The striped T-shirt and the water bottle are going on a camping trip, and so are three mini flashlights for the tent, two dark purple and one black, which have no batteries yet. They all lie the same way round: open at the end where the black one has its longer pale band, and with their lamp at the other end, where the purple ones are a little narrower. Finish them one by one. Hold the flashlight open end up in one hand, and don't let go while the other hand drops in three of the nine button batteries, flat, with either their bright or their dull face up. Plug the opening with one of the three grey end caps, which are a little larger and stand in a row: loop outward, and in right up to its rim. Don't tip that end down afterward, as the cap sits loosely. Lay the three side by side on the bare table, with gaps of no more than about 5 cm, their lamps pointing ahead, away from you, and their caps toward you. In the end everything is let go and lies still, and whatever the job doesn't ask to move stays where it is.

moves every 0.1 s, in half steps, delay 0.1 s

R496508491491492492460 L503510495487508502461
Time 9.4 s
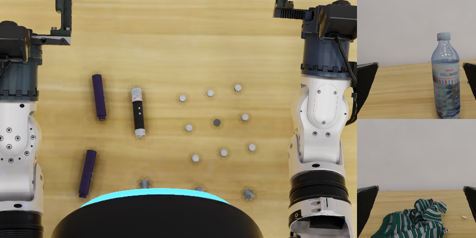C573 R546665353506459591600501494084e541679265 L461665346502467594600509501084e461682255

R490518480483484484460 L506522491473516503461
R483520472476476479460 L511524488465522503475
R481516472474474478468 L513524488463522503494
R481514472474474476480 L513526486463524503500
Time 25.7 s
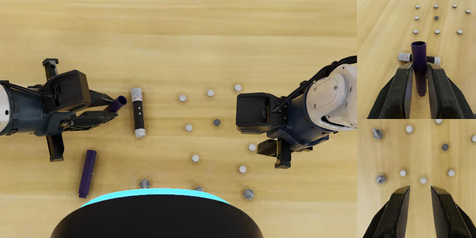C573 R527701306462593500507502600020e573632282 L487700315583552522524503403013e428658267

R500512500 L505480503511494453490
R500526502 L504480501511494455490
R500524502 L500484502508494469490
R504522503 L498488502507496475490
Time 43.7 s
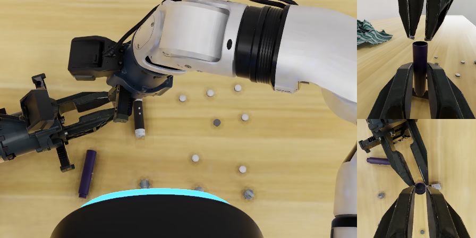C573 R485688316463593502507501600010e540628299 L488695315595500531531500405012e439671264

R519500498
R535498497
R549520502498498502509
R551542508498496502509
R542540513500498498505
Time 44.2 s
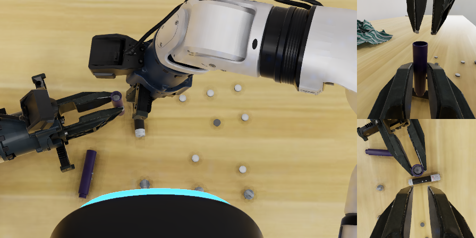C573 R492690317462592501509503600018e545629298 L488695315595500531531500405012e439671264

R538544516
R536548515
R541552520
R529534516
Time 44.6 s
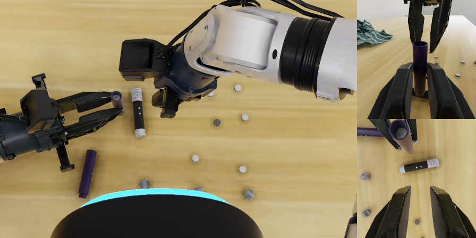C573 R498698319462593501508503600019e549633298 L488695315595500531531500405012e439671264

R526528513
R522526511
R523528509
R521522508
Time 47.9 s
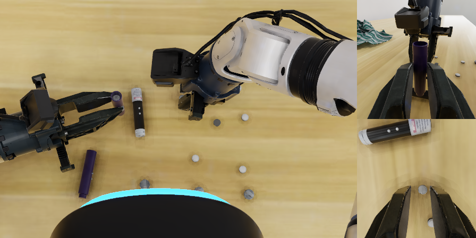C573 R504711323462593501508502600013e550642297 L488695315595500531531500405012e439671264

R498502498500498500494
hold
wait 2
R498482498
R496462497
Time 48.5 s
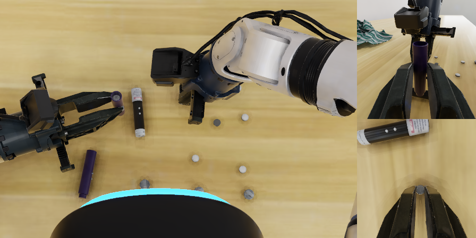C573 R505711323463593501507501600008e550640297 L488695315595500531531500405012e439671264

R493424496
R487398495
R470384486
R460386478
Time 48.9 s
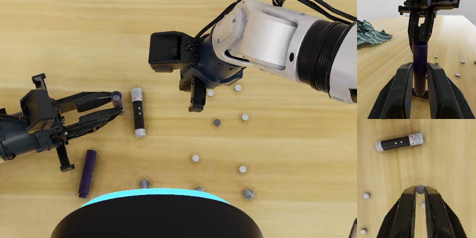C573 R504696323464593503507499600008e550633297 L488695315595500531531500405012e439671264

R450424474
R454464475
R458488477
R464488487
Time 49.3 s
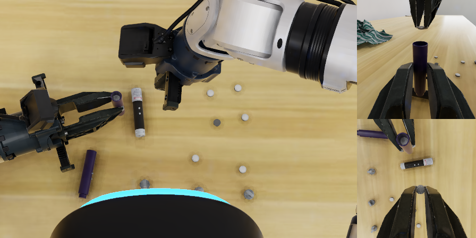C573 R496688318464593500506502600008e547627298 L488695315595500531531500405012e439671264

R469488492
R476488495
R480490498
R482492498
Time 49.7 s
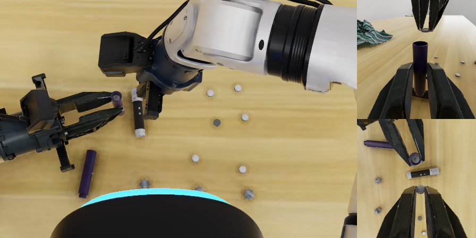C573 R492688316464593500506502600008e544627298 L488695315595500531531500405012e439671264

R480492498
R480492498
R480492496
R488492500
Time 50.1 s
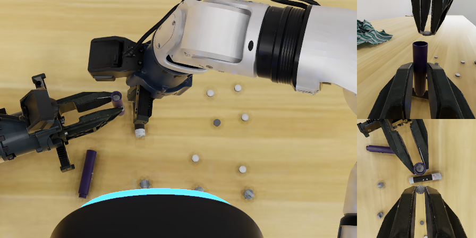C573 R490688315464593501506502600008e543628299 L488695315595500531531500405012e439671264

R491492502
R493490503
R493492503
R493492503
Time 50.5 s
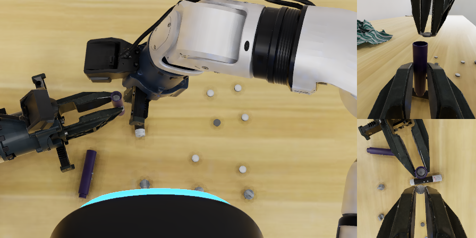C573 R489688315464593501506502600008e542628299 L488695315595500531531500405012e439671264

R493490503
R496492501
R498496502
hold
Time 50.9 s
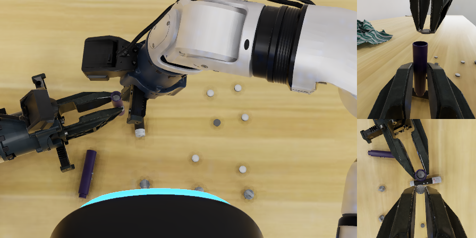C573 R489687315463593501506502600008e542628299 L488695315595500531531500405012e439671264

hold
R496500501
R489502502
R487502502
R485504501
R485504503
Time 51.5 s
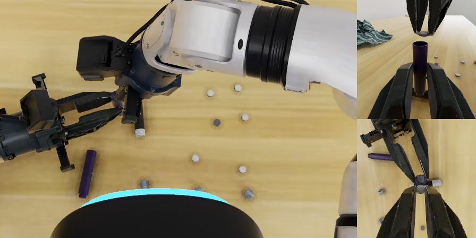C573 R487687316463593501506501600008e541628299 L488695315595500531531500405012e439671264

R489502502
R496500501
hold
hold
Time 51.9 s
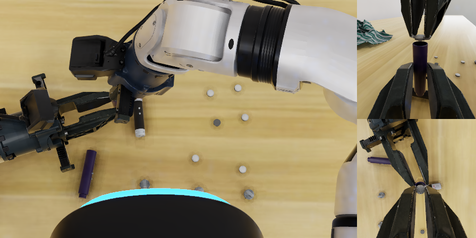C573 R485688316463593501507501600008e539628299 L488695315595500531531500405012e439671264

hold
R500502500500500500504
hold
hold
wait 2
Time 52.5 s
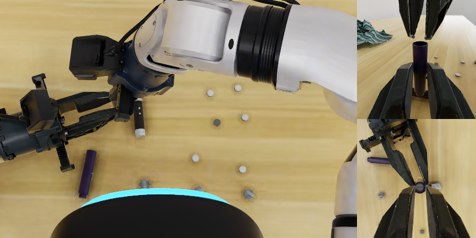C573 R485688316463593501507501600010e540628299 L488695315595500531531500405012e439671264

hold
R517500497
R536498495
R537518469500500500513
R527538448500498500513
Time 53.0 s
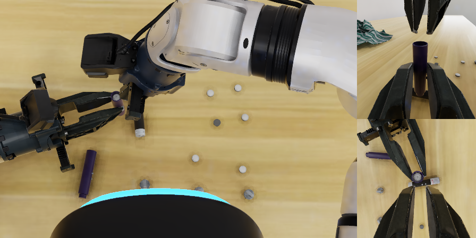C573 R490688316463593503508500600016e543629299 L488695315595500531531500405012e439671264

R511536445498498500508
R508536449
R506538448
R507542446
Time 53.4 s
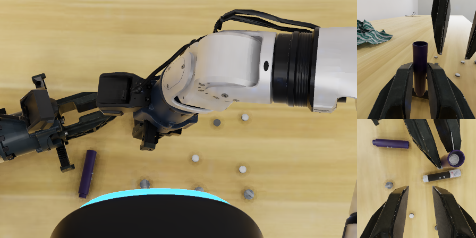C573 R492696306463593502508501600023e547634298 L488695315595500531531500405012e439671264

R505526464
R504524470
R506522471
R506524469
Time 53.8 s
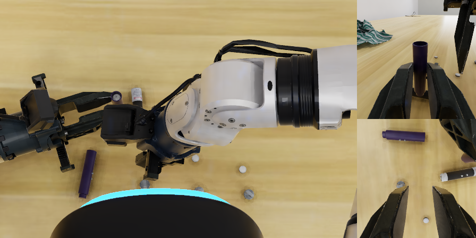C573 R493700301463593503508500600023e549638297 L488695315595500531531500405012e439671264

R504520470
R505516476
R502514478
R502514478
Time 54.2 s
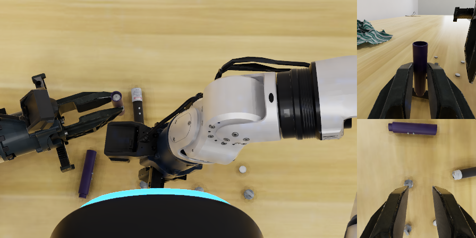C573 R493702298462593503508500600023e549641297 L488695315595500531531500405012e439671264

R502514478
R502514478
R502512480
R503508484
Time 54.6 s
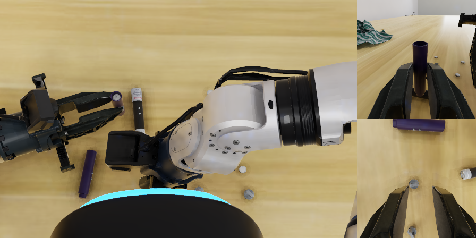C573 R493704296462593503509500600023e549642296 L488695315595500531531500405012e439671264

R502504488
R502504488
R502504490
R502504490
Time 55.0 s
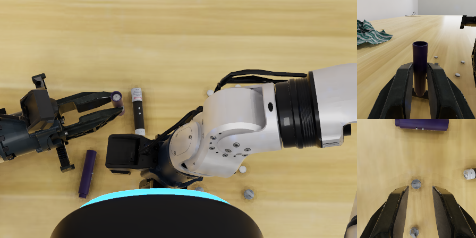C573 R493705296462593503508500600023e549643296 L488695315595500531531500405012e439671264

R502502492
R501502494
R501500496
hold
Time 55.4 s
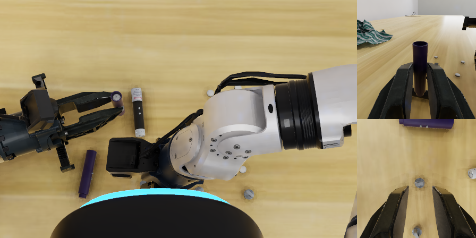C573 R494705295463593502508501600023e549643296 L488695315595500531531500405012e439671264

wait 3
R498510500
R498516502
R497520504
R498516508
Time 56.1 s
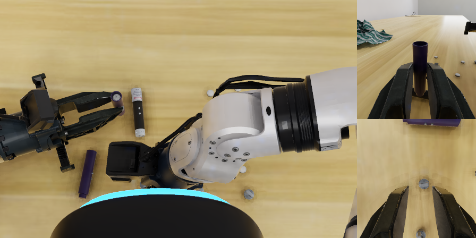C573 R493707294463593501508502600023e549644296 L488695315595500531531500405012e439671264

R497516504
R497516505
R497518504
R499512506
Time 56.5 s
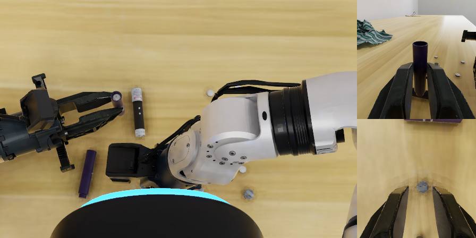C573 R493710294463593501508502600023e549646296 L488695315595500531531500405012e439671264

R499506504
R499502504
hold
hold
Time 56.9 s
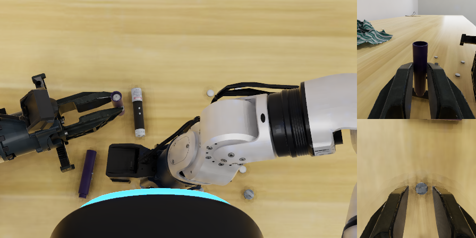C573 R493710295463593502508502600023e548646296 L488695315595500531531500405012e439671264

hold
hold
hold
hold
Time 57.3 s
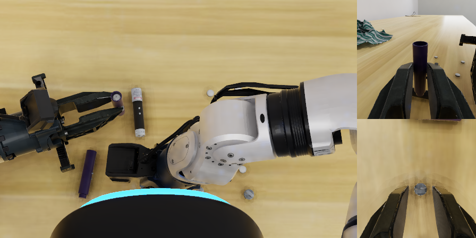C573 R493710295463593502508501600023e548646296 L488695315595500531531500405012e439671264

R500500500500498500484
R500500500500500500484
R500500500500500500491
hold
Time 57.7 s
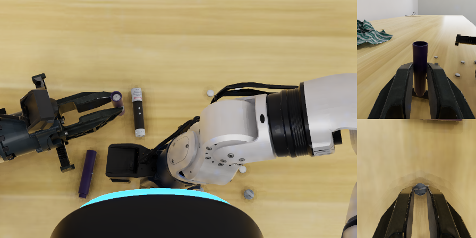C573 R493710295463593502507501600011e548646296 L488695315595500531531500405012e439671264

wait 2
R500478502499500496505
R499458506498500491500
R498420508497500483500
R499396506496500477500
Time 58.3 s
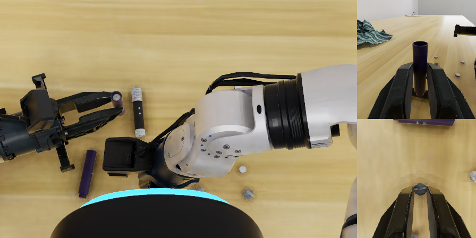C573 R493704297467594502507500600011e545640297 L488695315595500531531500405012e439671264

R495388524493502472500
R492392539491502474500
R491434553493504484500
R493472554495506493500
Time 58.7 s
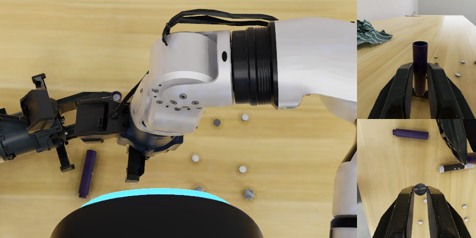C573 R491686302482598499505502600011e537627299 L488695315595500531531500405012e439671264

R493494556
R492496549
R495498544
R497498534
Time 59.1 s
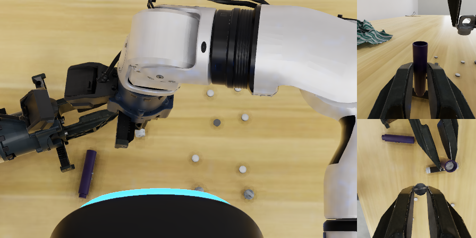C573 R490686309483598498507503600011e533625299 L488695315595500531531500405012e439671264

R498498528
R499498526
R497498526
R498496528
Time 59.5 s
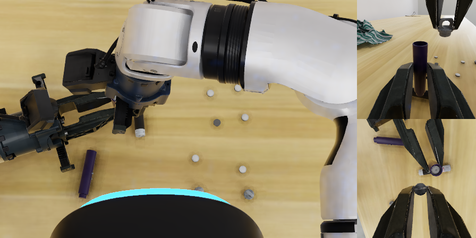C573 R489686312483598498507503600011e532625298 L488695315595500531531500405012e439671264

R498496528
R500496522
R501496516
R502496511
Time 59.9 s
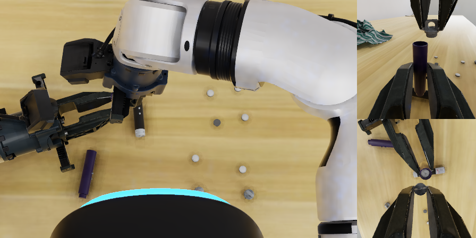C573 R488687314483598498507503600011e531624298 L488695315595500531531500405012e439671264

R502496511
R502496511
R502496511
R501496506
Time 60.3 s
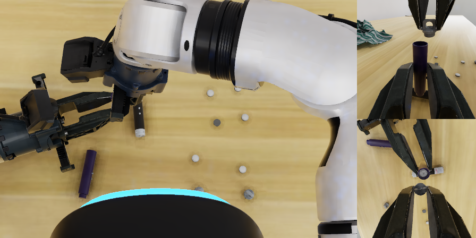C573 R489686315483598499507502600011e531624298 L488695315595500531531500405012e439671264

R501498504
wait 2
R495500503
R489502502
R489504502
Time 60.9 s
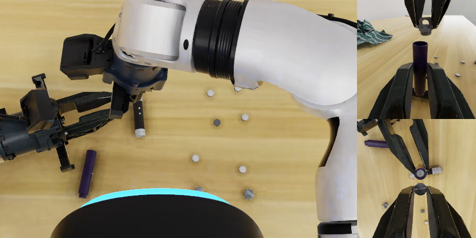C573 R488686316483598500508501600011e530624298 L488695315595500531531500405012e439671264

R489504502
R487504502
R491504502
R496502501
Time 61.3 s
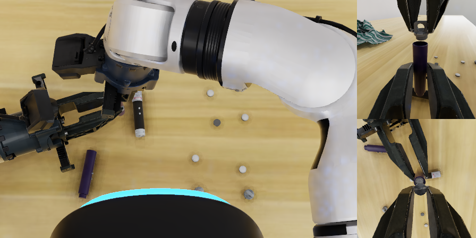C573 R486687316483598500508502600011e528625298 L488695315595500531531500405012e439671264

hold
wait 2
R499502496
R497504495
R497502493
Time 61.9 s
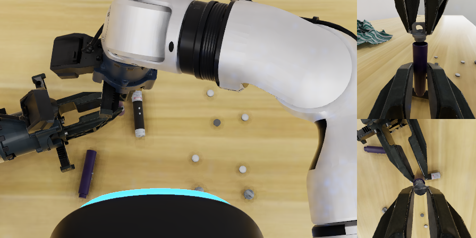C573 R486687316483599500507501600011e528625298 L488695315595500531531500405012e439671264

R499502496
R499502496
R499502496
R499500496
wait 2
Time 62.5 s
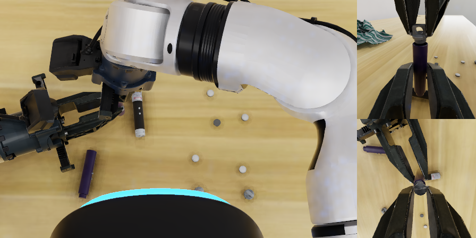C573 R486687316483599500507501600011e528625298 L488695315595500531531500405012e439672264

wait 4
R500504500
R500510500
R500508500
R500504500
R500504500
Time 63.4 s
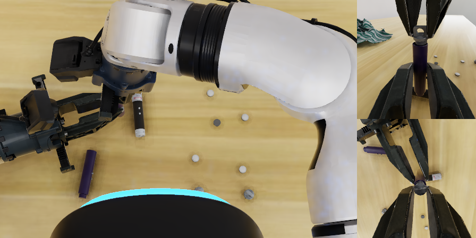C573 R486688316483598500507501600011e528626298 L488695315595500531531499405012e439672264

R498504500
R496504499
R496504501
hold
R498502502
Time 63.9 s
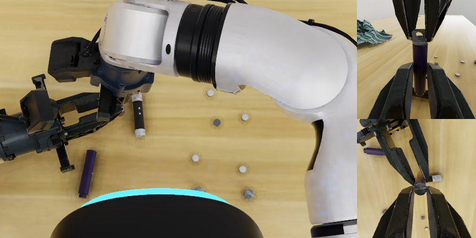C573 R485688316482598500508502600011e527626298 L488695315595500531531500405012e439672264

R496502499
R496502501
R496502499501498506500
R498502500502498513500
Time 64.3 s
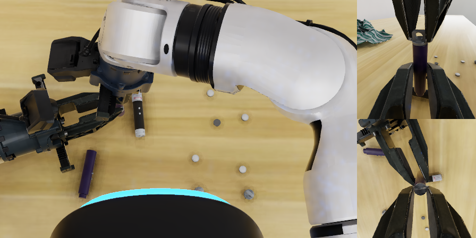C573 R485688316481598500508502600011e529627298 L488695315595500531531499405012e439672264

R498502498503498517500
R496502497503498517500
R500500500503498517500
R498500498501498516500
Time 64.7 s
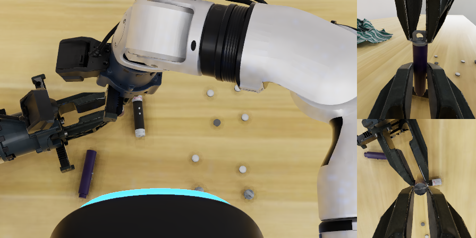C573 R485689316472596501507502600012e533628299 L488695315595500531531499405012e439672264

R500500498501498515500
R501500496502500513500
R500500498503500507500
hold
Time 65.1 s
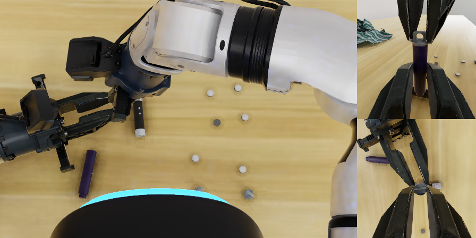C573 R485689316464593501507501600012e538629299 L488695315595500531531499405012e439672264

hold
hold
hold
R500500498500500500514
